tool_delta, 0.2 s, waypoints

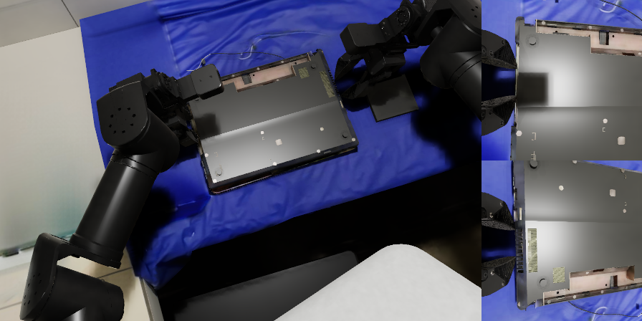R 223 979 414, -38 92 -12, -29 0 96, 38. L -106 975 316, 26 96 8, 30 0 -95, 38. Camera 1020, 0 97 24, 100 0 0

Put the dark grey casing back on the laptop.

R516501503501503498499 L518504500499503502499
